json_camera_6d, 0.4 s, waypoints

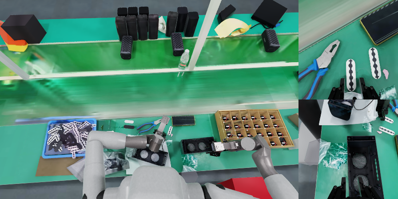R 359 310 1009, -58 36 73, -7 -92 40, 25. L 84 232 1171, 22 -3 98, 90 39 -19, 31. Camera 1177, 0 -43 -90
{"right": {"position": [0.359, 0.310, 1.009], "rotation": [-0.808, -0.181, -0.560, -0.070, -0.915, 0.397], "gripper": 0.025}, "left": {"position": [0.084, 0.232, 1.171], "rotation": [0.375, -0.920, -0.114, 0.901, 0.391, -0.187], "gripper": 0.031}}

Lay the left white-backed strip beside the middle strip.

{"right": {"position": [0.360, 0.311, 1.010], "rotation": [-0.809, -0.182, -0.560, -0.070, -0.915, 0.398], "gripper": 0.026}, "left": {"position": [0.082, 0.232, 1.177], "rotation": [0.386, -0.914, -0.121, 0.896, 0.403, -0.186], "gripper": 0.013}}
